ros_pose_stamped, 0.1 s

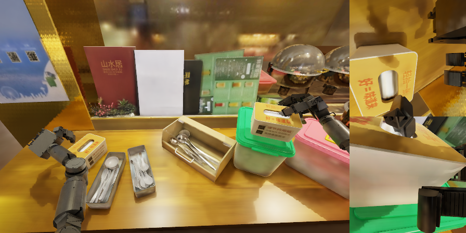R 609 -470 341, 38 76 -53, -76 58 30, 47, tips -58 -62 139, -70 -117 137, -44 -129 133, -6 -89 62. L 592 552 162, 60 -24 -77, 12 97 -21, 69, tips -58 72 136, -70 148 128, -49 176 130, -11 105 32. Base. Camera 53 -1 707, 81 0 -58, 1 -100 0
right_pose: {position: {x: 0.6087, y: -0.4698, z: 0.3410}, orientation: {x: -0.323, y: 0.811, z: 0.326, w: 0.362}}
right_gripper: {position: 0.0470}
right_thumb: {thumb_x: -0.0581, thumb_y: -0.0622, thumb_z: 0.1387}
right_index: {index_x: -0.0698, index_y: -0.1167, index_z: 0.1368}
right_middle: {middle_x: -0.0435, middle_y: -0.1295, middle_z: 0.1325}
right_ring: {ring_x: -0.0059, ring_y: -0.0895, ring_z: 0.0618}
left_pose: {position: {x: 0.5918, y: 0.5524, z: 0.1624}, orientation: {x: 0.022, y: 0.939, z: -0.119, w: 0.321}}
left_gripper: {position: 0.0694}
left_thumb: {thumb_x: -0.0578, thumb_y: 0.0725, thumb_z: 0.1357}
left_index: {index_x: -0.0703, index_y: 0.1481, index_z: 0.1283}
left_middle: {middle_x: -0.0493, middle_y: 0.1761, middle_z: 0.1300}
left_ring: {ring_x: -0.0111, ring_y: 0.1046, ring_z: 0.0321}
base: {forward: 0.0000, left: 0.0000, turn_left: 0.000}

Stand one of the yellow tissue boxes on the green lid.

right_pose: {position: {x: 0.6109, y: -0.4653, z: 0.3303}, orientation: {x: -0.315, y: 0.812, z: 0.344, w: 0.351}}
right_gripper: {position: 0.0097}
right_thumb: {thumb_x: -0.0582, thumb_y: -0.0623, thumb_z: 0.1387}
right_index: {index_x: -0.0699, index_y: -0.1169, index_z: 0.1369}
right_middle: {middle_x: -0.0438, middle_y: -0.1302, middle_z: 0.1329}
right_ring: {ring_x: -0.0058, ring_y: -0.0895, ring_z: 0.0619}
left_pose: {position: {x: 0.5916, y: 0.5523, z: 0.1622}, orientation: {x: 0.022, y: 0.939, z: -0.119, w: 0.321}}
left_gripper: {position: 0.0717}
left_thumb: {thumb_x: -0.0576, thumb_y: 0.0731, thumb_z: 0.1353}
left_index: {index_x: -0.0700, index_y: 0.1474, index_z: 0.1281}
left_middle: {middle_x: -0.0490, middle_y: 0.1755, middle_z: 0.1300}
left_ring: {ring_x: -0.0110, ring_y: 0.1046, ring_z: 0.0322}
base: {forward: 0.0000, left: 0.0001, turn_left: 0.000}
